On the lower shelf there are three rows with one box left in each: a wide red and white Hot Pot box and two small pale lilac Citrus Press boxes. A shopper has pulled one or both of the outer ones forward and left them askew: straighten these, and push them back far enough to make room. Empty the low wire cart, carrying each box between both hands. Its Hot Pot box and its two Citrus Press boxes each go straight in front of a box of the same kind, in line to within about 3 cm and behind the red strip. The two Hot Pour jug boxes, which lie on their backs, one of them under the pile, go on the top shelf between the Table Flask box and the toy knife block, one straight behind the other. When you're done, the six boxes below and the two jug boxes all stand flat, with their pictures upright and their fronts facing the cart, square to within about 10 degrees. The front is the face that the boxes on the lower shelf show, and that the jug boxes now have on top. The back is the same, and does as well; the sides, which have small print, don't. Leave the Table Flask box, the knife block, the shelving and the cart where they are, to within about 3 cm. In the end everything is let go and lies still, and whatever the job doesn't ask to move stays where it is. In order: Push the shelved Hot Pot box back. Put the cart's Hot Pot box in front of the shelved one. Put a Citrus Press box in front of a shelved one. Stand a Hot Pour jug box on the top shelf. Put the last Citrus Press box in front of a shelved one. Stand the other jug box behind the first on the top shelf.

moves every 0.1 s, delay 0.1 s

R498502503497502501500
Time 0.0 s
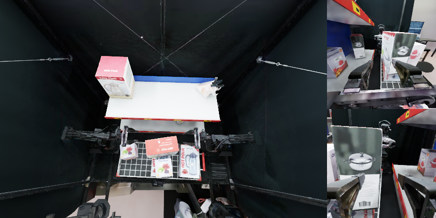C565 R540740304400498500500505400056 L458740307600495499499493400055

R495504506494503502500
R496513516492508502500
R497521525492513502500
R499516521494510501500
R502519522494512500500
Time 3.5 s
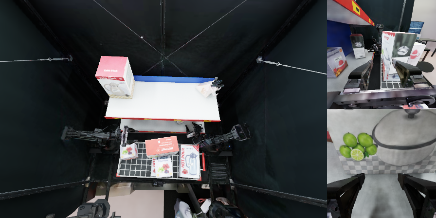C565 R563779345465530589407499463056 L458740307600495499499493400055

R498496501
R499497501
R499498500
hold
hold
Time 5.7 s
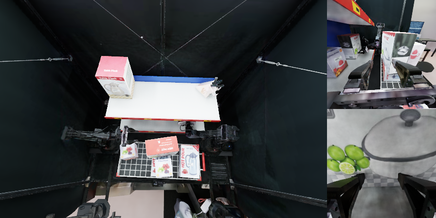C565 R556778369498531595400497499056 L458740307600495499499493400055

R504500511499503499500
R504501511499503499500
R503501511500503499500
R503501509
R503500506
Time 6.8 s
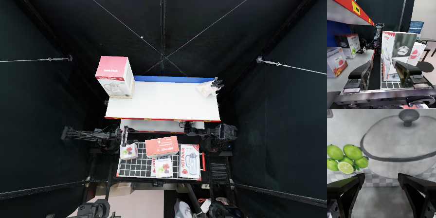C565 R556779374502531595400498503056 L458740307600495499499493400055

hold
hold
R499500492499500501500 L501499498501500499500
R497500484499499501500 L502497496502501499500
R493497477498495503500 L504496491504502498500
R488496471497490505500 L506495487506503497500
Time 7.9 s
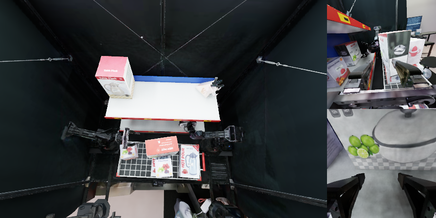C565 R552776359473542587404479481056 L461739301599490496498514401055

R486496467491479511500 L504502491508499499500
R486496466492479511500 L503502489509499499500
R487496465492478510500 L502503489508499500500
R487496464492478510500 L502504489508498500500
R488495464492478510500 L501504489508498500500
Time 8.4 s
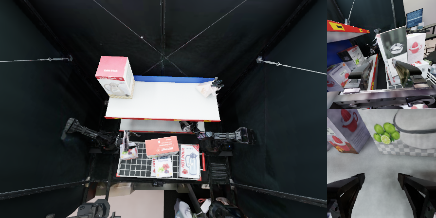C565 R547773348445545571417460461056 L462740298599489498501528404055

R489495464492479510500 L501503489509497501500
R490494465492479510500 L501503489509497501500
R491493463492479510500 L501502487509497502500
R491492461492479510500 L501500487509497501500
R492491458491478510500 L501497486509497501500
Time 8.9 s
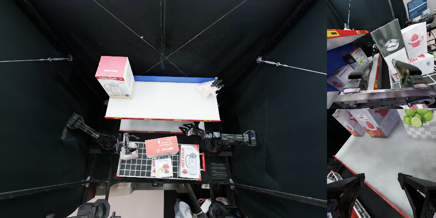C565 R543769334420540546440441446056 L462743294600492501505544410055

R493491457491478510500 L501497487510496502500
R495489458491479510500 L501497486510496502500
R496489457491479509500 L501497485509496502500
R498488458490479508500 L501498485510496503500
R499487458490479507500 L502498485510496504500
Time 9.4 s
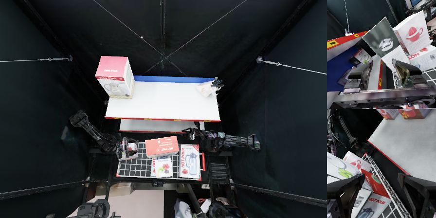C565 R540761316405528512471425441056 L462744288600497508508562422055

R499487459490479506500 L503498485510495504500
R499486458490478505500 L503499485510495504500
R499484461490480505500 L502500486509495504500
R499483467491482505500 L502500488508496503500
R498484472492485504500 L502499489506497502500
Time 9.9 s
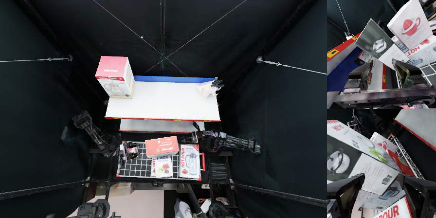C565 R541755301404520482492416446056 L463746283599502516509575435055

R498488481494490503500 L501498493503498501500
R498490483495491502500 L501498493503499500500
R498490485495492502500 L500498494503499500500
R498490485495492502500 L500498494503499500500
R499491487496493501500 L500497493502500500500
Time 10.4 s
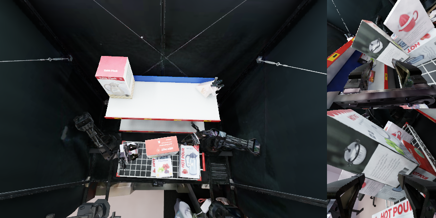C565 R541751296406516471500413450056 L463748282598504520509581442055

R499492488496493501500 L501497494502500500500
R498492489496493501500 L501498494502500500500
R498492489496494501500 L501497495502500500500
R499493490497494501500 L500496495501500500500
R499495492497496501500 L500496495
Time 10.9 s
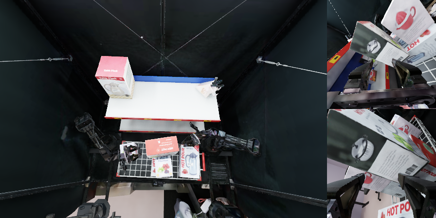C565 R541750293407514465504412452056 L464749281598504522508584446055

R498496494497497501500 L500495496
R498497495498498500500 L500495496
R498498495 L500495496
R499497495 L500496496
R499498495 L500497498
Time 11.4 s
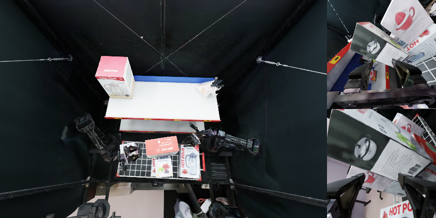C565 R540749293408514464505412453056 L464748280598504521508584446055

R500498496 L500498499
R500499497
hold
hold
hold
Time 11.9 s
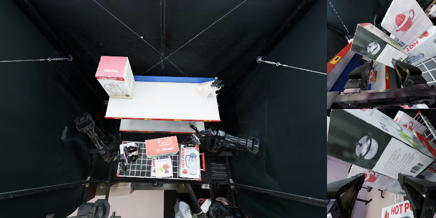C565 R540749292408514463505411454056 L464748280598504521508583445055

hold
R487500498 L512499502
R475499497499500501500 L525499503
R471500493 L531501507
R472502494 L531503509
R479500497 L524502510501498501500
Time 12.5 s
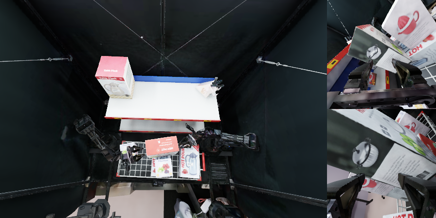C565 R531749290408513462506411455056 L472747280598503520508583445055

R485499500500502500500 L518501513501497500500
R491494502 L511498511501497499500
R494491502500501502500 L509495510500497499500
R495482504 L508485511500494501500
R495473504500500501500 L508475511500491502500
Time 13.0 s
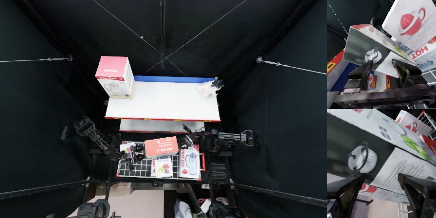C565 R528748288409514461506411455056 L475745280598505521508583445055

R495475505 L507478512499491501500
R495481508500502502500 L507486514499493500500
R496487508500503503500 L507492515500494499500
R496489508500503503500 L507494515500495499500
R495489508500503503500 L507494515500495499500
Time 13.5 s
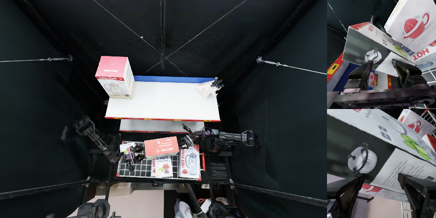C565 R528745288410514460506411455056 L475742280597507524508583445055

R495489508500503503500 L507494514500496499500
R496489508500503503500 L508494514500496498500
R496489508500503503500 L508494514500496498500
R500485517500505503500 L511490524501495500500
R504482526500506503500 L514486534500495501500
R509483537500508503500 L518487547500494502500
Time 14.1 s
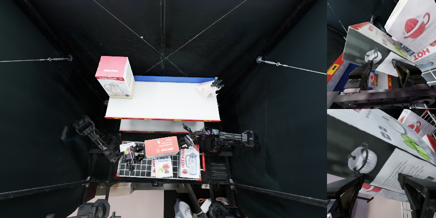C565 R530743291409514461505411455056 L477741284597508524506583445055

R511486542500509503500 L519491553500494503500
R510490537500508503500 L517494548500495502500
R511495535499507503500 L519498546500496502500
R514500534499506503500 L521502546501496503500
R515502533499506502500 L521504547501496504500
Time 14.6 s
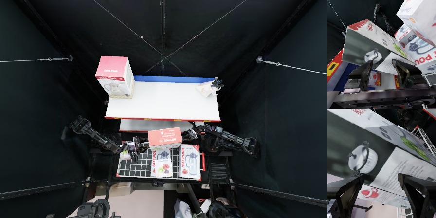C565 R535742305406512469504411455055 L482739298596512526505583444055

R517502533499506503500 L523505546501496504500
R519502532499505503500 L526503542501496504500
R519502529499505503500 L526503537502497503500
R522502527499504503500 L529502533501497503500
R525503526499503503500 L532501531501497504500
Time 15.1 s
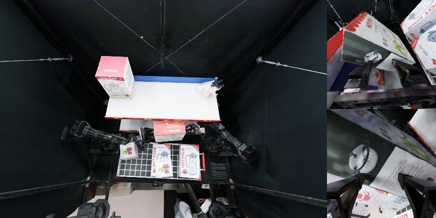C565 R544744319403511477501411454055 L491742316593517532504583444055

R525502523499503503500 L533499527501498504500
R527502521499503503500 L535499524501498503500
R530502519499501503500 L538497520501499503500
R529502517500501503500 L537496517501499502500
R529503516500500503500 L539496514501500502500
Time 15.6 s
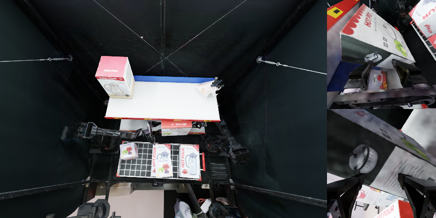C565 R559747331402509481500411455055 L506745329589524539502583444055

R531503515 L541496512501500501500
R529502514 L539495510501500501500
R529504513 L540496508
R530507513 L541497508501502500500
R527508511500498501500 L539497505
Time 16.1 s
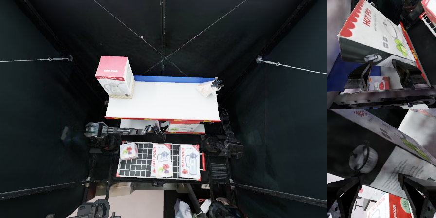C565 R573751338402509482500411455055 L519748337586528542501583444055

R522510508500496500500 L534499502501502500500
R517511505501496500500 L530499499501503499500
R512510503501496501500 L526498495501503498500
R506510501500495501500 L520497492501504498500
R501509499500495501500 L516496489501504498500
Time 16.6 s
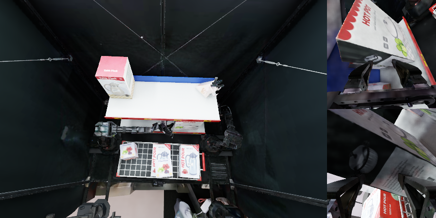C565 R582757343403511479499410456055 L529754343584530545500583444055

R499508497501495501500 L513495488501504497500
R497506497501496501500 L512493487502505497500
R496503496501497501500 L510491487502505497500
R494500495 L508491486501504498500
R494499495 L508492484501505499500
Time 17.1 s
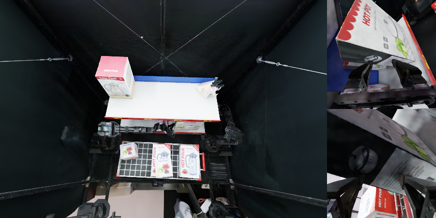C565 R584760343404513476499410456055 L530758344584530545500583444055

R493500495 L508495484501505499500
R493500495 L508493484500505499500
R493499495 L507494484500505499500
R493499495 L507493484500504499500
R493499495 L507493484500504499500
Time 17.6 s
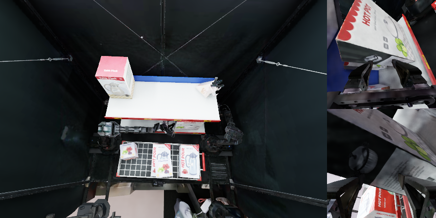C565 R584760343404513476499411455055 L531758344584530545500583445055

R493499495 L507493485500504499500
R493499495 L507493484500504498500
R493499495 L507493484500505498500
R493499495 L507494484500505499500
R493499495 L507494483500505499500
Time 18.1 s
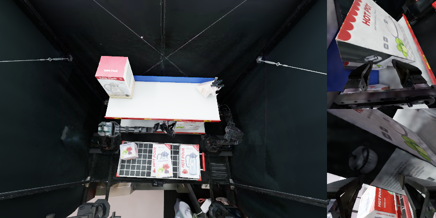C565 R584760343404513476499411455055 L531758344584530545500583445055

R493499495 L507494483500505499500
R498499495500499501500 L502494490500503499500
R503500496 L496495497500501499500
R507500496500499500500 L491494501500500499500
R510500496 L487495505499499499500
R512500492505499499500 L484493502
R512501488510498498500 L483490498
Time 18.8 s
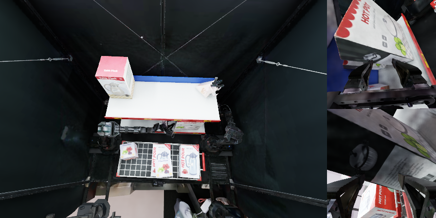C565 R587761342404513474500411455055 L529759344584530545499583445055

R511502481515496496500 L483488495
R510502476519494494500 L483488491
R508504472519493494500 L483490486499501498500
R507506470519492494500 L483489484499501497500
R505507469518491494500 L483490485499501497500
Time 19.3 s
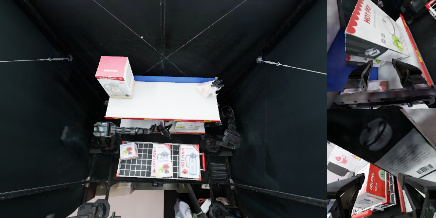C565 R591762333409529471499427432055 L523757340585529545500583444055

R504507469518490494500 L483490484
R503509468517489493500 L483490484500501498500
R503510468516489493500 L483490483500501497500
R502511467515488494500 L482490482499501497500
R501511467515487495500 L481491481499501497500
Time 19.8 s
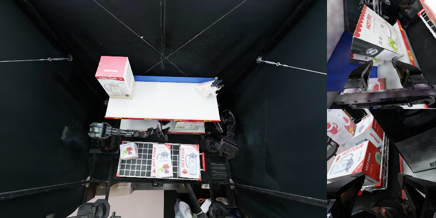C565 R593766320420549466507452413055 L517754331586527543502583444055

R499511466513485495500 L479491478499502497500
R498512465512484495500 L478491477499502497500
R493510462508482498500 L475490473499503496500
R489508460505481500500 L473491471499503495500
R490506469502485501500 L478493477500503497500
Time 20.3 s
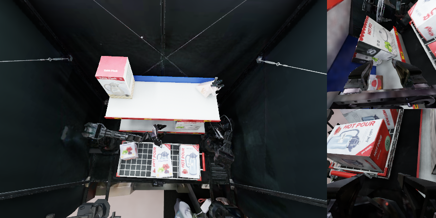C565 R591769306433560457527466410055 L508751319590522539504582443055

R488502471497487502500 L478494476500504497500
R484499470492488503500 L475494474499504496500
R483498469491487503500 L475494473499505496500
R482497469489489501500 L474495472499506496500
R479495470487491500500 L474495471499506495500
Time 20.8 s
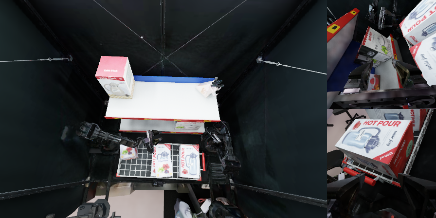C565 R584768294441555441542459419055 L499748307594516531505581442055

R483495476489494500500 L479496477499505496500
R480495479490497499500 L479498476499505497500
R474494480489501496500 L476499475499505496500
R481496483491499497500 L481500480499504497500
R477495484492502498500 L482501479500505497500
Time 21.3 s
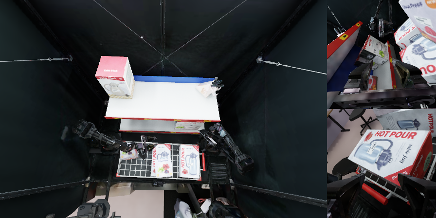C565 R576765286446550432545448427055 L491746296597511523505580440055

R469493486491508496500 L480501479500505497500
R475494486493505497500 L483501481500505497500
R473492487493507498500 L484501481500505497500
R468489488492512497500 L484502480500505497500
R472490488494510497500 L486502482500504498500
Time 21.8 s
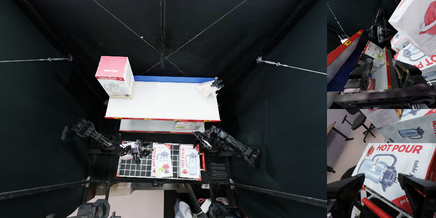C565 R563762280440545434531437429055 L484745286599505515506579439055

R472489486493510498500 L486503481500505498500
R467488487491514497500 L486503480499505497500
R476491489493510498500 L489503486500504498500
R477491487493511499500 L491505484501504498500
R473491488492515498500 L491506482501504497500
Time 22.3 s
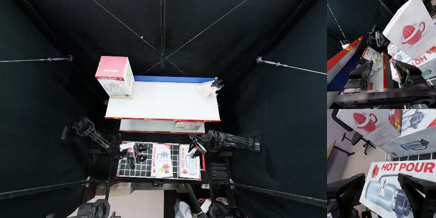C565 R552758275432542440517429432055 L480744278600500509505578437055

R472491481491516499500 L492507476501505497500
R473491481491516500500 L494508474501505497500
R476490481491516502500 L496509475502505497500
R478490481492515503500 L498508475501505496500
R479490481492515506500 L499506474501505496500
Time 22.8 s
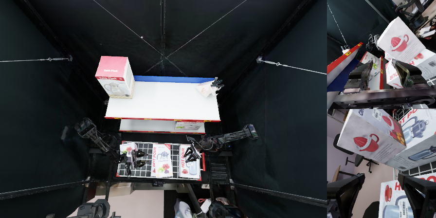C565 R541755266420534451500418443055 L478746267600494500505577437055

R479490483492515507500 L501505475501504496500
R485492491495511506500 L501503483501502497500
R487492494495510507500 L501503485501502497500
R486492497495511508500 L502502486500502497500
R488492494496510509500 L502503486500502498500
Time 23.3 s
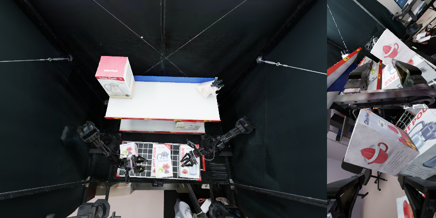C565 R534752259409521465497411455055 L478747257599488495506578437055

R492493496499506507500 L501502490
R494494497498505506500 L501502492500501499500
R495494497497505506500 L501501493500501498500
R496494495497504507500 L502501493
R497494494498504507500 L501502493500501498500
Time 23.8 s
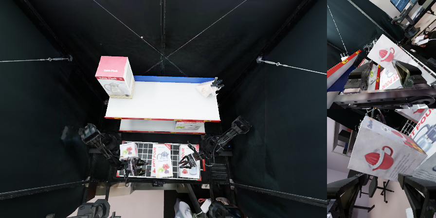C565 R531751257405513471499408460055 L479748253599486492506577437055

R496494495498504507500 L501502493
R496494495498504507500 L501502493500501499500
R498495498499502505500 L501501496
R499494500500501504500
R500494500501500503500
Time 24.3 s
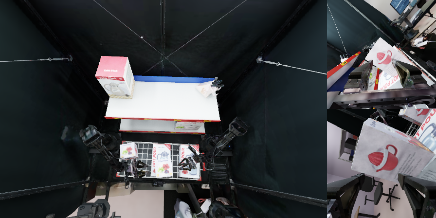C565 R530751255403508475502407463055 L479748250598484491506577437055

R500496501
R501495500
R501495500
R501496500
R500497501
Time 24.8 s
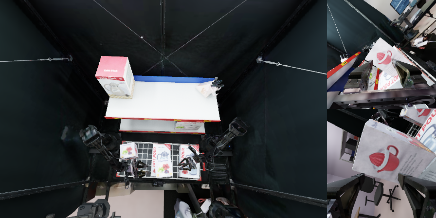C565 R530750255403507475503407463055 L479748250598484491506577437055

R500497501
R500498501
hold
hold
hold
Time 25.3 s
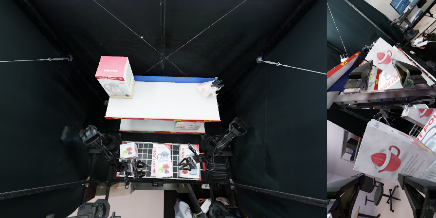C565 R530749255403506475504408462055 L479748251598484491506577437055

R489500499 L511499501
R478500498 L523500501
R471503498 L530498504
R471503499 L530499505
R477504500500501499500 L524499506
R483503502 L518499507500499499500
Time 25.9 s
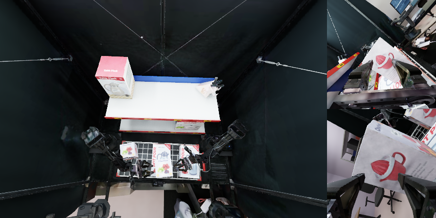C565 R520749254403505475505408462055 L489749251598485491506577437055

R488502505499502499500 L514499510500498500500
R490502506499503499500 L512499513499497500500
R490501508499504499500 L512499515499496500500
R489500510499504500500 L513498518499495500500
R490497510499504500500 L513494519499496498500
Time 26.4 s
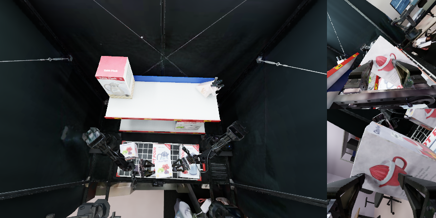C565 R519749254403505475505408462055 L491749251598484490506577437055

R491494511499504500500 L513492519500498497500
R491487512499505501500 L513485521500502493500
R491481513499507501500 L513480523500505491500
R490485515498508501500 L512484525500501493500
R490491516497507500500 L512491526500497497500
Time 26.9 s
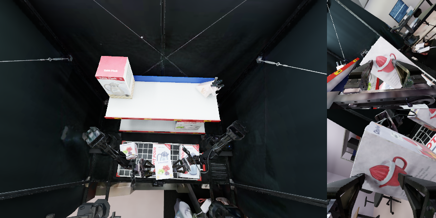C565 R519745252403505475506408461055 L491744249595476479505577436055

R490495516497506500500 L512495526499494499500
R490497516498506500500 L512497527499493500500
R490496516498506500500 L512497526499493500500
R490496516498506500500 L512496526499493499500
R490497516498506500500 L512497526500493500500
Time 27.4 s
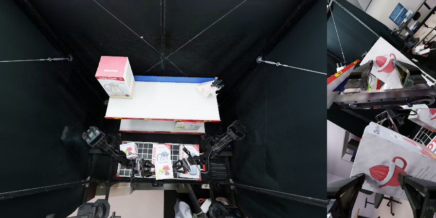C565 R519745252403505476505408461055 L491744249595475478505577436055

R490497516498505500500 L512497526500493500500
R490497516498505500500 L512497526500493500500
R484493527498509501500 L504494537499497499500
R478488538498513502500 L496490549499501498500
R473487547498515502500 L490489556500502497500
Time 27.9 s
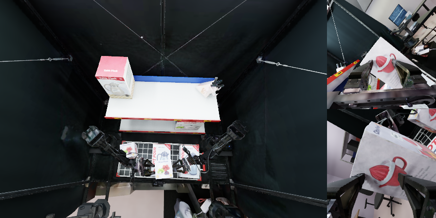C565 R516743256402504480504408461055 L488742255593474473503576435055

R471487551499515503500 L488490558500501498500
R471490550499515503500 L487492554501501498500
R471493550499514503500 L486496553501500499500
R471494550499514503500 L485498552501499500500
R472495550499514503500 L485499550501498500500
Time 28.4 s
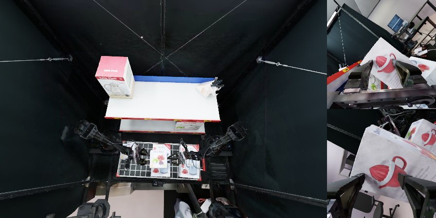C565 R507739271400500495502408461055 L479738271589471465499576435055

R472497550499513503500 L485501549
R472498549499513503500 L485503549500497501500
R473499547499512503500 L485504547500497502500
R474500548499512503500 L485504547500496502500
R474500548499512503500 L484505547501495503500
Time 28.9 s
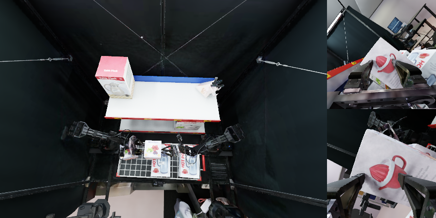C565 R498739286400495508501408461055 L470738287588471463498576435055

R475501546499512503500 L485506546501495503500
R475501545499512504500 L484506545500494503500
R475501545499511504500 L484506545500494504500
R476502542500510503500 L485506542500494504500
R476502542500510503500 L483507542500493504500
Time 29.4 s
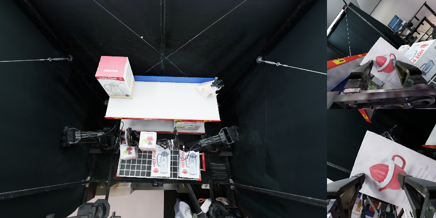C565 R490739300403490521501408461055 L462738301590473465497576435055

R475503541500510504500 L482507542500492504500
R477503536499508503500 L484507538500493504500
R477503535499507503500 L483509537499493505500
R475504533500507503500 L481509536499493505500
R476503530500506504500 L482508533499494505500
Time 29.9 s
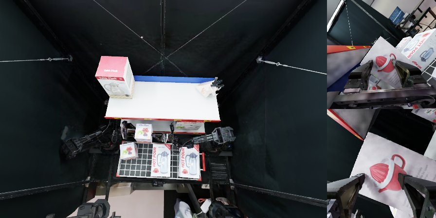C565 R480742317407486534500408461055 L452741318594480474499577436055

R474504528500505504500 L480509532499493505500
R472504527500505504500 L479509532499493505500
R473502526500504504500 L479509532499493506500
R472504525500503503500 L478511532499493506500
R470504523500503503500 L477512531499493507500
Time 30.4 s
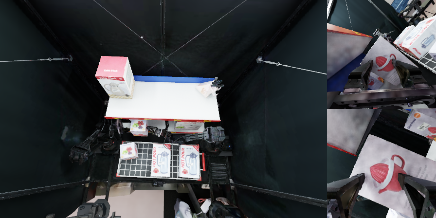C565 R471745330411482542500408461055 L443745330598488485500577436055

R469505521500503503500 L477513529499493507500
R469506519500502504500 L477515527500492508500
R468507517500501504500 L477517525500491508500
R470505513500500504500 L480516522499492508500
R474504508500498503500 L485517517499492508500
